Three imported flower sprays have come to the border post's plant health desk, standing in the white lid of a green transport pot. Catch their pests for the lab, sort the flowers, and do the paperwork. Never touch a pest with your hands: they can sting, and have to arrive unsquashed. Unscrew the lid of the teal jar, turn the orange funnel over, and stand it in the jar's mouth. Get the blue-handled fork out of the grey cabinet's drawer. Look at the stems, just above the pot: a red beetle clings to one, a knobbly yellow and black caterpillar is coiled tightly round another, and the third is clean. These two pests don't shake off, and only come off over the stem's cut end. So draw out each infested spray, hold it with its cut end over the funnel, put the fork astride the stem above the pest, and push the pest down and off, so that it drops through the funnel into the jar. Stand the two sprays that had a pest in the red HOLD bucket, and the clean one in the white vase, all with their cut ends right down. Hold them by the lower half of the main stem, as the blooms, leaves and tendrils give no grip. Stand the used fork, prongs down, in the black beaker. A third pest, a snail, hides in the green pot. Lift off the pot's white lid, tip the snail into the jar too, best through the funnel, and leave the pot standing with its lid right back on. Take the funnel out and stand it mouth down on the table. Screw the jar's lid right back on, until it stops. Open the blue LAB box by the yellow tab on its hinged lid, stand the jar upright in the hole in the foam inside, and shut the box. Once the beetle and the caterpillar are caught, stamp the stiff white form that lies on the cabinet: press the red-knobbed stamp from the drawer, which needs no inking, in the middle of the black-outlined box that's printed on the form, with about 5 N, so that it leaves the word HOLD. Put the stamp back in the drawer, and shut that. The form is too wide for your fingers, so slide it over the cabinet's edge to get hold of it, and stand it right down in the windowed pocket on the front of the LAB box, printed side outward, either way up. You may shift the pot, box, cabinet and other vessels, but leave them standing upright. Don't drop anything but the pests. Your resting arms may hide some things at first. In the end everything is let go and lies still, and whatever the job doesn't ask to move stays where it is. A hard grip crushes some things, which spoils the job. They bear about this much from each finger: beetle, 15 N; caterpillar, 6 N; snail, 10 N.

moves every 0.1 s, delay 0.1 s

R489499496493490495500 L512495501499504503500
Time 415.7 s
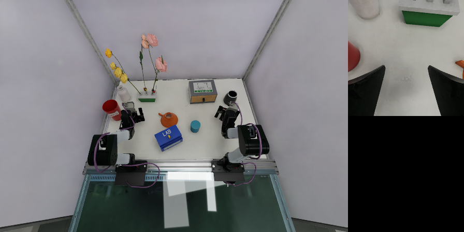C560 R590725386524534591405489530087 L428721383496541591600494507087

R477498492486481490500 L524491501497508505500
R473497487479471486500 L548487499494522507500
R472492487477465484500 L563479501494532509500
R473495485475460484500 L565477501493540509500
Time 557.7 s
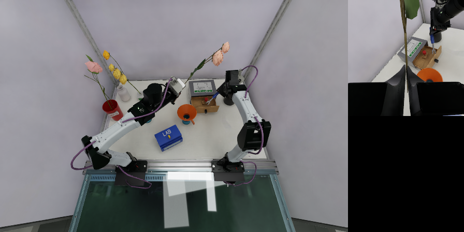C560 R576687405513566574426457552016 L506640371568510573567534434004

R565461540531512452490 L426522524487481497497
R567461539529516452490 L426525523487481497497
R566457535526521455490 L426525522487481496497
R564459531523524459490 L426523522487481496497
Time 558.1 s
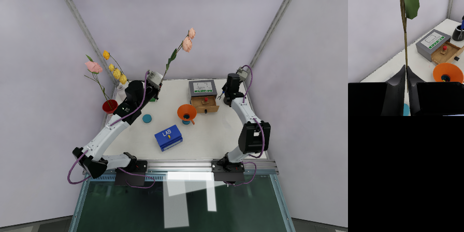C560 R592681414538534586415477547016 L480640380549510587582527450004

R557475525517523467490 L427515524488482495497
R551488519513522474490 L428510525489482494497
R529505509509516482490 L428507524490483493497
R508517503507512487490 L429503525491483492497
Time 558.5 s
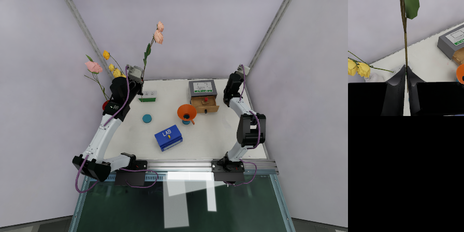C560 R607675422559506581420494559016 L454641389528514595593520470004

R497517500504507491490 L429505526490483492497
R496509501504505494490 L430509527489483492497
R497502503503503496490 L429511527489483492497
R500501502502503497490 L428511526489483491497
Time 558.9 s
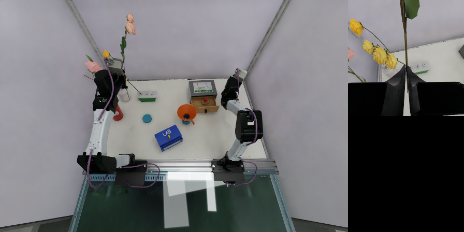C560 R608678422564498577423497564016 L429639397507517598599514490004

R499505502500503497490 L423509525490480491497
R499508503499502498490 L419509524490477492497
R501508501498502498490 L420510523490477491497
R504508499497502499490 L420512522490476491497
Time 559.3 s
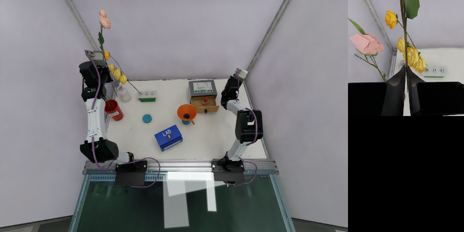C560 R608677421564496576424496564016 L404638405487522597599509511004

R504508499497502499490 L426515519490478491497
R503508499497501499490 L433517516490479491497
R501508500497501499490 L446524511491481491497
R501508500497501499490 L455530508491483491497
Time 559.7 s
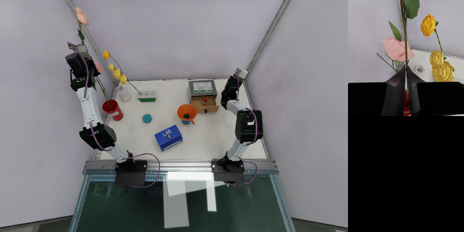C560 R608677421564496576424496564016 L381637413470527591595504530004

R501507499 L478537503494488493497
R501506499 L495538501496492495497
R501506499 L502530499498495497497
R501506500 L502515498500496498497
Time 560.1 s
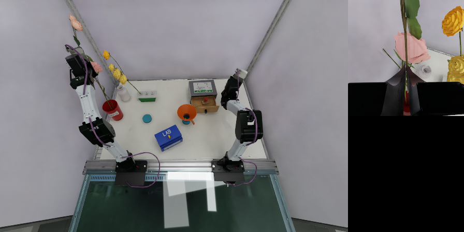C560 R608678421564497576424496564016 L374648414463535586592502539004

R501505500 L501493499504497500497
R501505500 L499485498505497500497
R501505500 L500494494501498500497
R501505500 L501504491496499500497
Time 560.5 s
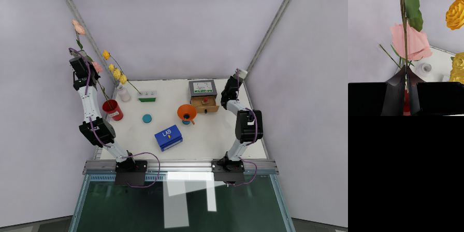C560 R608678421564497576424496564016 L375650415462535586592501540004

R501505500 L501505491496499500497
R501505500 L501504491496499500497
R501505500 L501504492497499500497
R501505500 L501504492497499500497
R501505500 L501504492497499500497
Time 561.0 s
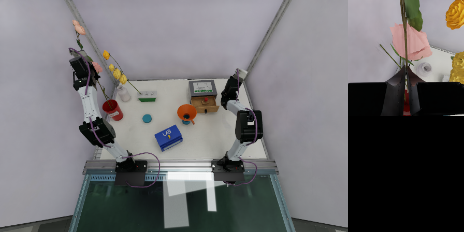C560 R608678421564497576424497564016 L375650415462535586592502540004

R501505500 L501505492497499499497
R501504500 L501505493497499499497
R501504500 L501506493497499499497
R500504500 L501506493497499499497
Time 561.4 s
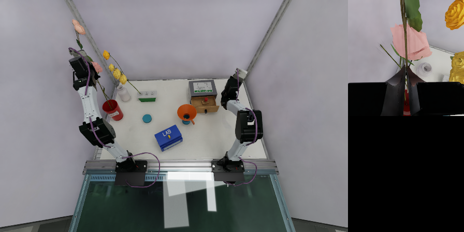C560 R609678421565497576424497564016 L375650414462535586592502540004

R500504501 L501506493497499499497
R500504501 L501506493497499499497
R500504501 L501506493497499499497
R500504501 L501506493497499499497
R500504501 L501505494497499499497
R500504501 L500504496
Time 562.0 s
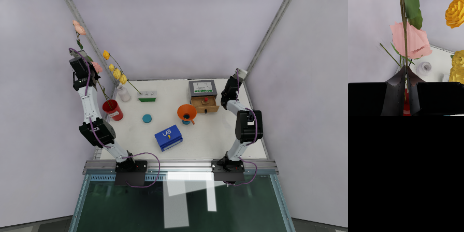C560 R609678421565497576424497565016 L375650414462536586592502540004

R500504501 L500504498
R500504501 L500503499
R500502501 L500502499
L500502499
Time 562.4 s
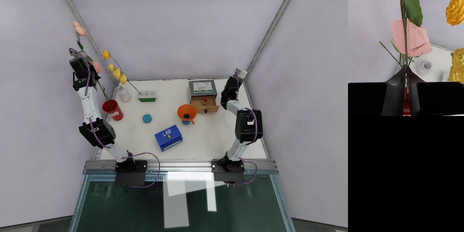C560 R609679421565498576424498565016 L376651413462537585592502540004

L499502499
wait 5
R500508502502500499490 L499502501501498501497
R500516504 L499503502503498503497
R497527503 L499507501503498503497
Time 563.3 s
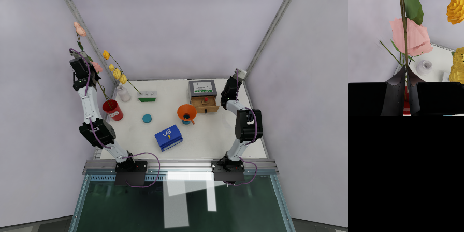C560 R609680422565498576424498565016 L376652412462538584592502540004

R493532501 L499505501504498503497
R494529499504500499490 L500502502505499503497
R495525499505500500490 L500501502506499503497
R495522500506500500490 L501506501506500503497
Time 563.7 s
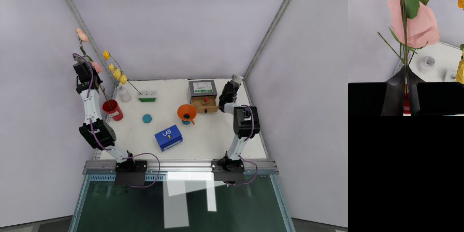C560 R609693421566500575425502566016 L376658411461539583591503542004

R495522500506500500490 L501510501506500503497
R495521500507499500490 L502516500506500503497
R495521500506499500490 L502519500506500503497
R495514500506499500490 L502521500506500503497
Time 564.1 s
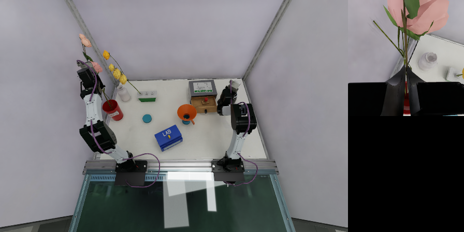C560 R609704421566499575425501566016 L377666408461540583591503542004

R495506501506499500490 L502520501506500503497
R495499501505499500490 L501519501507500503497
R495499500503499500490 L502518501507500503497
R495499500502499500517 L502518500507500503497
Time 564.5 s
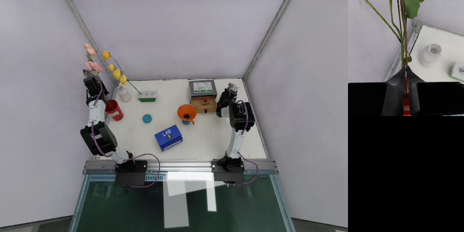C560 R609707421566497575425499566016 L378679405461541582591503542004

R495499500502499500517 L502518501507500503497
R495499500502499500516 L502516502508499502497
R495500500 L502515503509498500497
R498500499500498501500 L501508504509498500497
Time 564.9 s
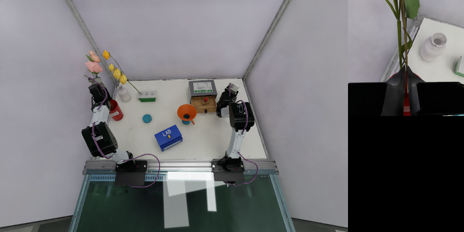C560 R609706421566496575425498566031 L380690402461541582591503542004

R500501498 L500501505509499501497
L499492507508499501497
L499490507507499501497
R488493493502499501500 L499491507506499500532
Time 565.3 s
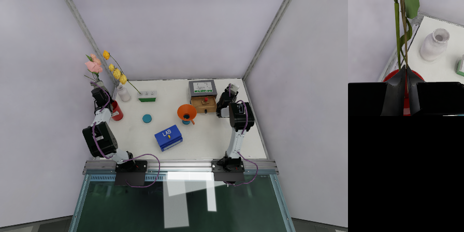C560 R609707420566497575425499567031 L380693402460538583591502542004

R479488486504499501500 L499492506505499500532
R474489476503497500500 L500493505505499500527
R471484471504495500500 L500495505504499500500
R463477474495485499500 L501500502501501500500
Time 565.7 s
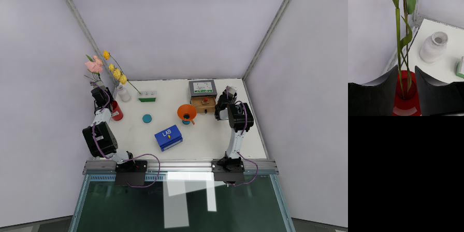C560 R604711416564500576424502564031 L380692402460537584591502542035

R454475479485476498500 L502505499498502500500
R448463489479469499509 L502505499
R442460496475464500509 L502505499
R447476493468462501512 L506498490499500499500
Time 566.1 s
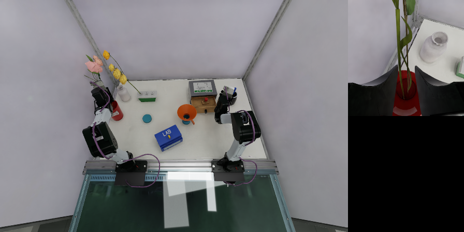C560 R593701409550507586413508549036 L380692402460536584591503542035

R451490490463462501506 L510492481500498497500
R450503482459462503508 L514485471
R449508475458462505505 L516478468
R444510469458463508500 L514479464500501499500
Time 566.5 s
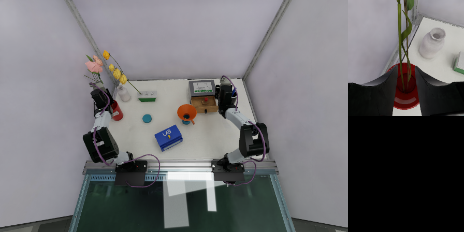C560 R579692409518532593402515514047 L383688396460536584591502542035

R440510463459464510500 L511484461499503499500
R446509464466472511500 L520499483503503498500
R453512466471479511500 L530510508507502498500
R467514471479487508500 L544525535514505497500
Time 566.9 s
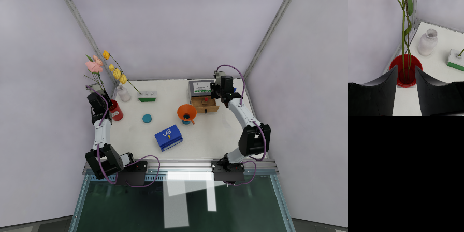C560 R566690403490560579402506482049 L388679386460530587591501541035

R478508480486492506500 L551529550521506496500
R487501489493496504500 L553525551528506495500
R490496496497498504500 L554515549534505493500
R491493500499498504500 L556500541538505492500
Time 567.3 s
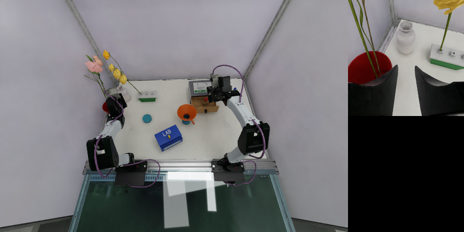C560 R561695397482571568403500474049 L407695397472524593595495530035

R491492501500498504500 L555488535540504490500
R497495498500500502500 L543473535538503489500
R504499494499502501500 L533462538536502489500
R504499494 L510462539527502491500
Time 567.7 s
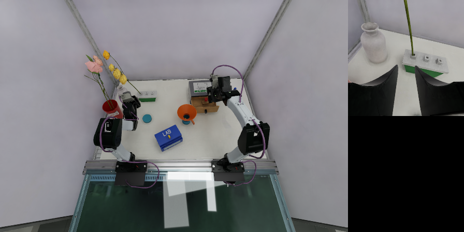C560 R561695396482571568403500474049 L426702407482502598597483518035

R504499494 L493464542519502493500
R501498495 L489472530513501495500
R501496496 L491485519507501497500
R501496496 L500498510503503498500
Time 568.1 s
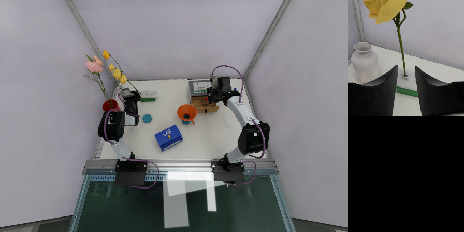C560 R561696396482572567403500474049 L425693416480486597595475516035

R501496496 L504503509502503498500
R501496496 L503504503501502500500
R501496496 L502506498500501502500
R501496496 L502505498
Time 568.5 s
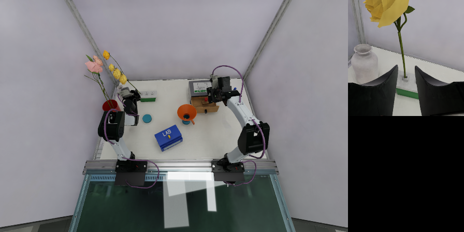C560 R561696396482572567403500474049 L425692416481485597595474515035

R501496496 L502506498
R501496497 L502502501
R501496498 L501501501
R500497499 L501501501
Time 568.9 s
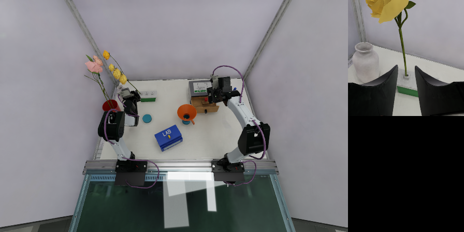C560 R561695395482572567403499475049 L425694415481486597596475515035

L501501502
L502501501
L502501502
L502501501
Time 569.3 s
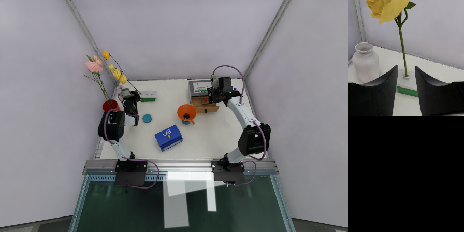C560 R561695395482572567403499475049 L425693415481486597596475515035

L502501501
L502501501
L502501501
L501501501
L499498514503502497500
L498495527505503493500
L496495535504502491500
L492495537504501490500
L492499531502501492500
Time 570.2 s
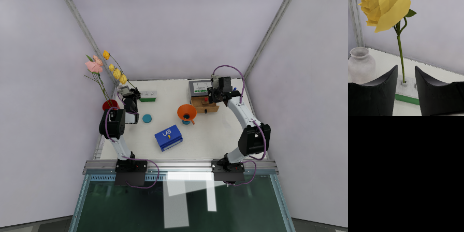C560 R561695395482572567403499475049 L424691421481483597595471514035

L493503528500501494500
L494507528498502496500
L495508528497502497500
L497509521497502497500
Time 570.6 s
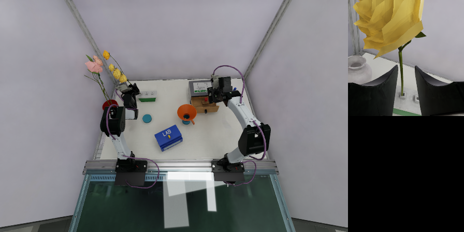C560 R561695395482572567403499475049 L422689428480481596593467513035

L498510515497502498500
L500512509497502498466
L500510509498502498466
L499509509498501498478
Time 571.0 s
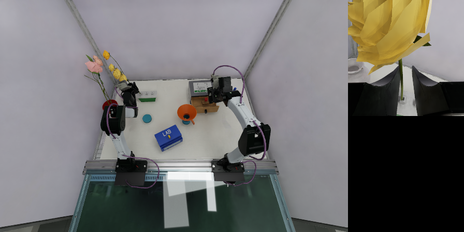C560 R561695395482572567403499475049 L422689430480482596593466513014

L499509509
L500509509
L500509509
L500509509
L500509509
L499511503497500500496
